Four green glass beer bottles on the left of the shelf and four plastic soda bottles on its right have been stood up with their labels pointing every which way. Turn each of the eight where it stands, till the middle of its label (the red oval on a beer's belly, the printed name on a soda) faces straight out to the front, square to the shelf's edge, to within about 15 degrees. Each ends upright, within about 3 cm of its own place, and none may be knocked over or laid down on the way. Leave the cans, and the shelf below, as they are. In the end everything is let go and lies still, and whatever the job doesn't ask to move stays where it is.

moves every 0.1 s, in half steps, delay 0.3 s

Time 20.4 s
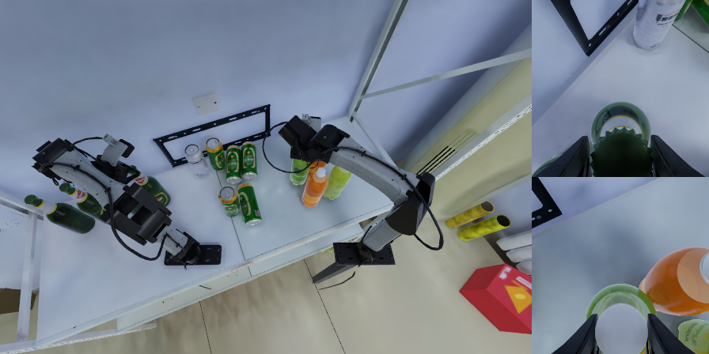C561 R534671373506578562600499492030 L393672351528583549588499452037

R468496487496432505500 L501484496497492495526
R472496483498432506500 L506470493492486491513
R472496481498432506500 L501452490491472495507
R476496481498432506500 L496442486490462499500
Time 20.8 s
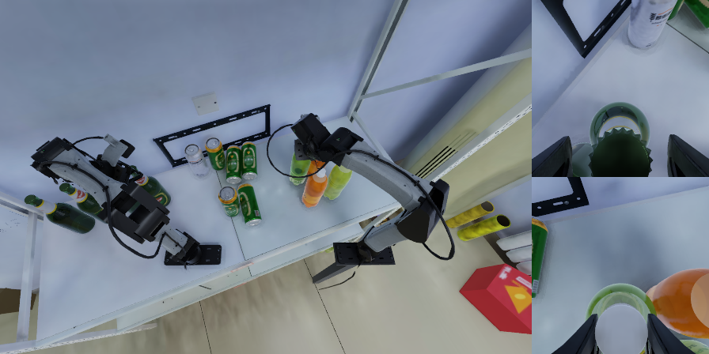C561 R533671374490578561599499517030 L393672351530583548586498449062

R478496481499434504500 L473452480496458499500
R480496482499436504500 L449460475504456501500
R487500482497442503500 L428472462508460500500
R492504479495446503500 L419478462512466501500
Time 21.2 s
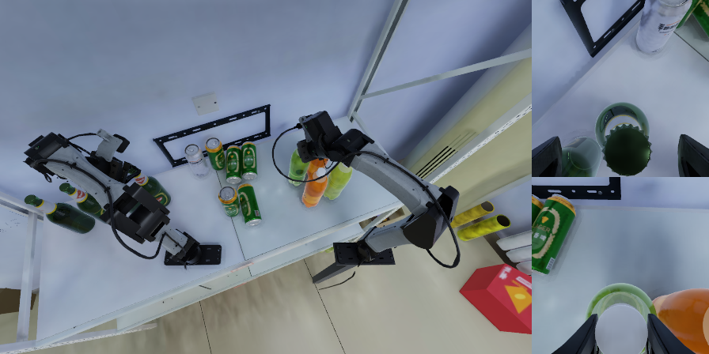C561 R532671373474579556590499543030 L392666351525583550591497459071

R492506477493458502500 L438482476512480501500
R495510476491466502500 L440488478510482501500
R500514473488470499500 L434490475510482503500
R501514473488476499500 L442490477508484502500
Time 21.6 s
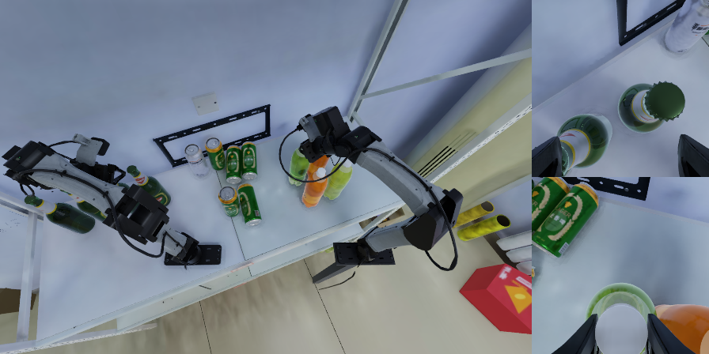C561 R532671373463579549579499562030 L381662344513582556598498480071

R499510481492482500500 L444492479505484506500
R500506487494486500500 L446494484502484509500
R505508491494494498529 L465494490500490506500
R510510493493500496529 L486496492499494502500
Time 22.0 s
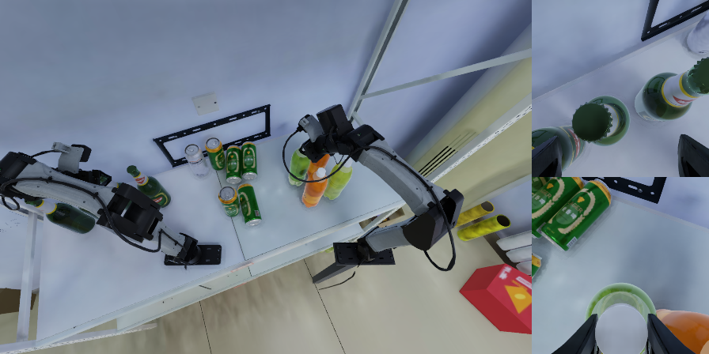C561 R532671372458579545572499569030 L372662339508581558600498491071

R521502494492514493529 L495498496
R531494494491528489513 L495498496
R530468498494542492507 L497498497
R524442503499550496500 L495498496
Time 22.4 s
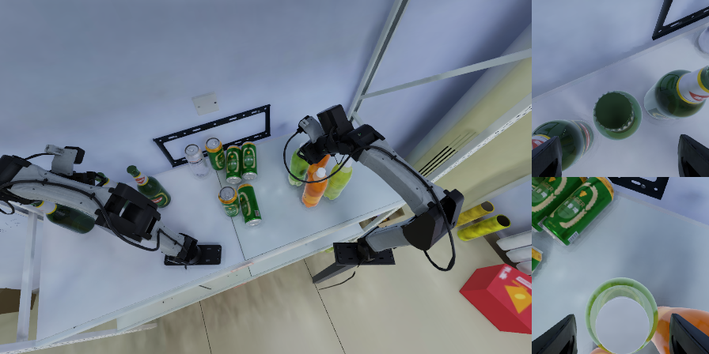C561 R533672371459580543571499570061 L369662338504581559600499494071

R522446490502556501500 L495498496
R526462476501560502500 L495498496
R535490452496562501500 L495498496
R544492436498564501500 L495498496
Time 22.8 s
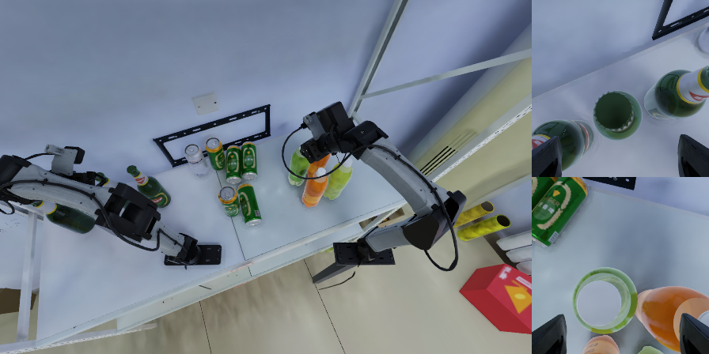C561 R537666371471582550583495556071 L369662338504581559600499494071

R548484429501568504500 L497498497
R551482425503570505500 L497498497
R550490427501570502500 L497500497
R548494435499568502500
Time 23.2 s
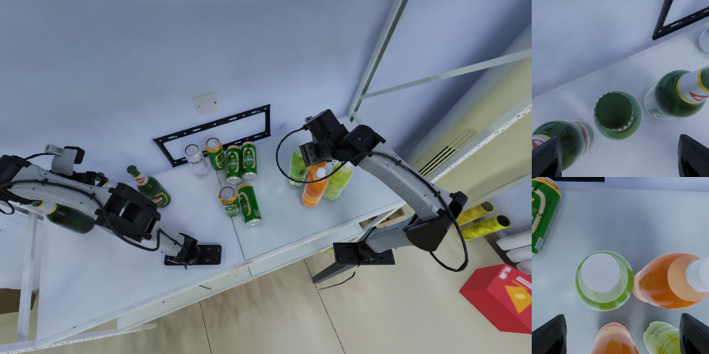C561 R539664364486582555594493533071 L369662338504581559600499494071

R543492454501556502500
R536492463499550502500
R528496467498542499500
R520496466498536499500
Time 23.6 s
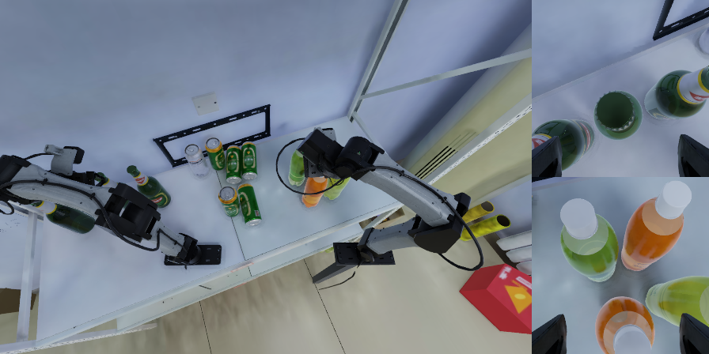C561 R543663352501582558600494506071 L369662338504581559600499494071

R519498472498530499500
R515498477499522498500
R509496482499516498500
R506496485499512498500
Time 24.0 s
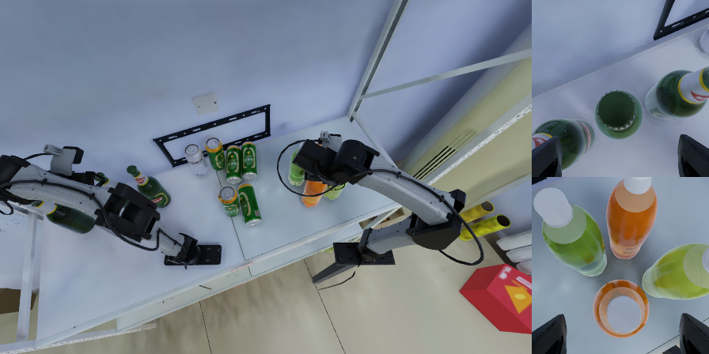C561 R545662347509582557599497489071 L369662337504581559600499495071

R500498492498506499500
R497500497498502501500
R492502498495500503500
R492502498
